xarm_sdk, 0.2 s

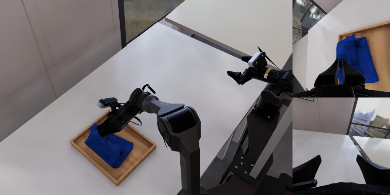R 176 -314 162, 95 -10 -29, -7 -99 13, 99. L 405 269 107, 42 52 -75, -1 -82 -57, 9. Camera -105 644 1018, 42 -51 -75, -78 -63 0
right.set_servo_cartesian([176.3, -314.1, 162.1, 156.6, -71.7, 18.3])
right.set_gripper_position(850)
left.set_servo_cartesian([405.3, 269.5, 106.8, -142.7, -19.8, -14.9])
left.set_gripper_position(80)

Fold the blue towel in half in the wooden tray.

left.set_servo_cartesian([405.6, 247.5, 92.7, -139.6, -18.8, -16.5])
left.set_gripper_position(0)
